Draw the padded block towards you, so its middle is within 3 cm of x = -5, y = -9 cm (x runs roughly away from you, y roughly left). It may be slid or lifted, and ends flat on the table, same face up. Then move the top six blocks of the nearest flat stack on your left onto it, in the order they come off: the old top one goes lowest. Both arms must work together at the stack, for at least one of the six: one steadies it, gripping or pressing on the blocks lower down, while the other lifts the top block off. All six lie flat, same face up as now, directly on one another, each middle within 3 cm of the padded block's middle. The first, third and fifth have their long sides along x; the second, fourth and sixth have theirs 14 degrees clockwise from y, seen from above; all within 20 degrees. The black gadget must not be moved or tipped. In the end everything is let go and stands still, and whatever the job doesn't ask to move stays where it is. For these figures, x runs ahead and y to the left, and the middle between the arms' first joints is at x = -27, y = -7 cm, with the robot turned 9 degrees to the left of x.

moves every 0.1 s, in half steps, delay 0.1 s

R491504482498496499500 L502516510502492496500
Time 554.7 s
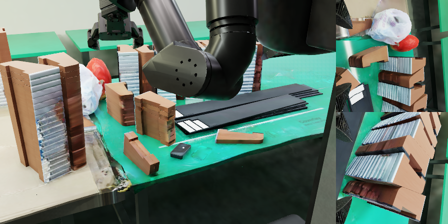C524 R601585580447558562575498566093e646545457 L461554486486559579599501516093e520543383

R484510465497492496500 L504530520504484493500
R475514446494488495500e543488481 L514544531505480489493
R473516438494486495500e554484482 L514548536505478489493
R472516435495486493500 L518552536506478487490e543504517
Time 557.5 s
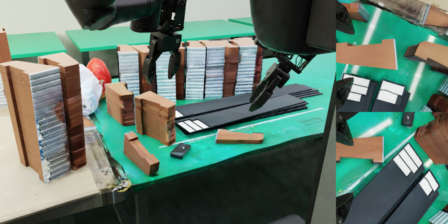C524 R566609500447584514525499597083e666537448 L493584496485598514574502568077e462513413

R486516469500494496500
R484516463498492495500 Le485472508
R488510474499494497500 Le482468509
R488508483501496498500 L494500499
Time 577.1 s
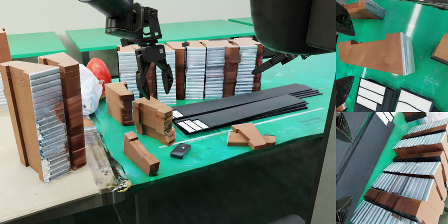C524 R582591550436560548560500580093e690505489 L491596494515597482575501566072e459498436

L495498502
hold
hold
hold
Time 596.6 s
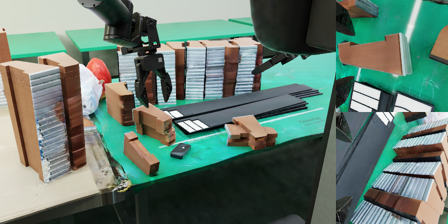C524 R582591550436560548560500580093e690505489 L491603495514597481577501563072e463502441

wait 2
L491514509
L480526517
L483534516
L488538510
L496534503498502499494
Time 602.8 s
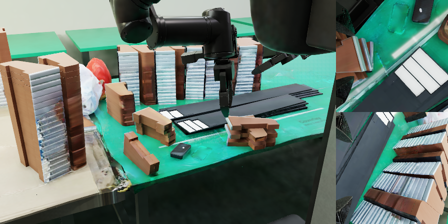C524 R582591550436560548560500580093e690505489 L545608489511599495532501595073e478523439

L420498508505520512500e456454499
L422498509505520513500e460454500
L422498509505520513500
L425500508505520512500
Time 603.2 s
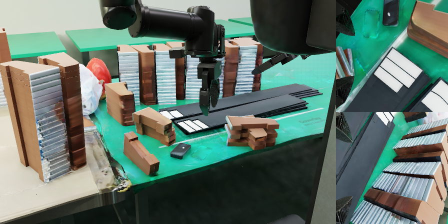C524 R582591550436560548560500580093e690505489 L533608491503600497544501590073e471516438

L420500508505518512500
L422498509505518512500
L422498509508518511500
L422500509508520511500
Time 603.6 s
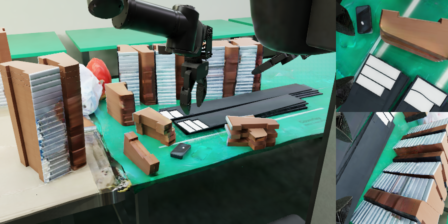C524 R582591550436560548560500580093e690505489 L517607493496600503558500581073e464509434

L421500506505520512500
L423500507506518510500
L451500505504510506500
L456500503504508506500
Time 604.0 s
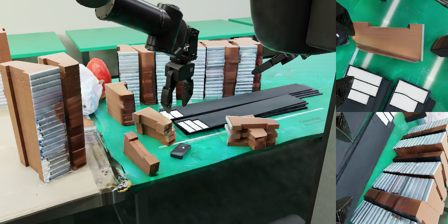C524 R582591550436560548560500580093e690505489 L503607494490599508567501574073e460504430

L458500504506512505500
L450500502504510506500
L468500502502506505500
L475500506503506504500
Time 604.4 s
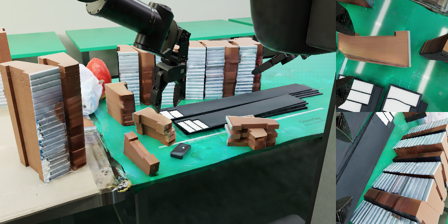C524 R582591550436560548560500580093e690505489 L496607495488599511573501569073e458501428

L477502502504506502500
L473500500503504504500
L478500500
L484500501502504501500
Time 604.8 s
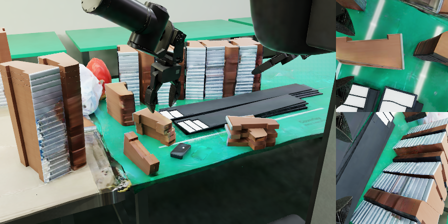C524 R582591550436560548560500580093e690505489 L493607495487598513575501566073e457500427

L484500501e497502488
L482500500501504503500e499504488
L484500501
L487500500502502501500
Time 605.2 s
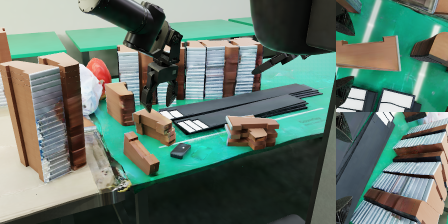C524 R582591550436560548560500580093e690505489 L491607495487598515577501564073e457500425

L493500501
L496500500
hold
hold
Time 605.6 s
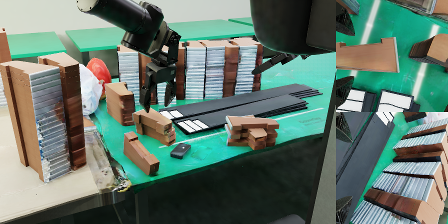C524 R582591550436560548560500580093e690505489 L490607495487598515577501563073e457500425

L491514509
L484526519499498502500
L485536517
L493538510
L497534501498498499494
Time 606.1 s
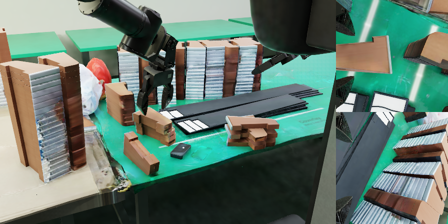C524 R582591550436560548560500580093e690505489 L487612499486598516577501564073e458501428

L501526498500498500494
L504514497500500500469
L502508496498500499471
L501502498498500499479
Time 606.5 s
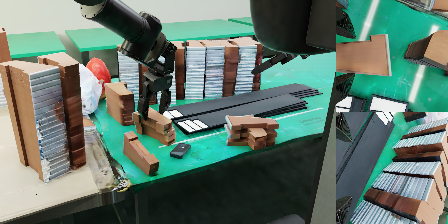C524 R582591550436560548560500580093e690505489 L486616499486598515576501565055e459503429

L501502498500500500486
L501490498500500500486
L501480498500500500486
L499466502
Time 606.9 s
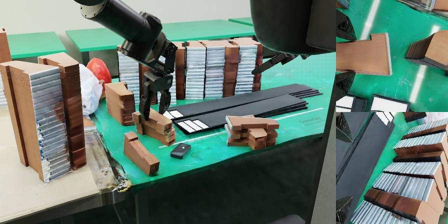C524 R582591550436560548560500580093e690505489 L487615498486598515576501565055e459503429

L499458506
L499472506
L500488504
hold
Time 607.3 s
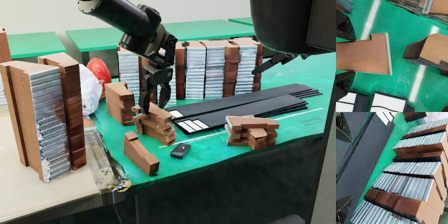C524 R582591550436560548560500580093e690505489 L487610499486598515576501565055e458501428

hold
L499498502
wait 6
L521498502500506500490
L546496502500510500490
L570496503500514500490
L577500498498516499490
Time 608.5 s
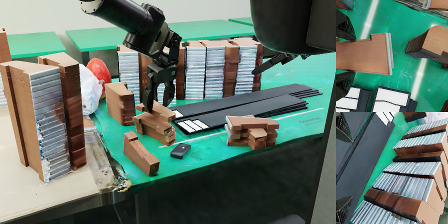C524 R582591550436560548560500580093e690505489 L493608500486598516579501561055e459502429

L580502495499516497490
L579500494500514500490
L578502491498514499490e520532514
L581502489499516497490e522532513
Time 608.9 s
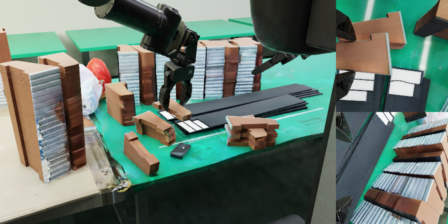C524 R582591550436560548560500580093e690505489 L506608499487598517584502554055e461504433

L579500490499514497490
L579500490501514498490
L578502487500516500490
L579504481498516499490
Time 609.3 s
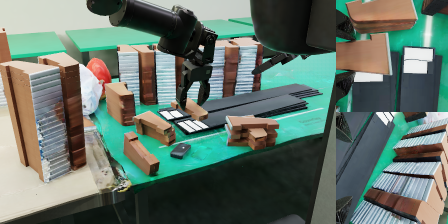C524 R582591550436560548560500580093e690505489 L520607498489598519589501545055e466509437

L579502481498514499490
L577502480498514499490
L579502481499516497490
L577502480499514497490
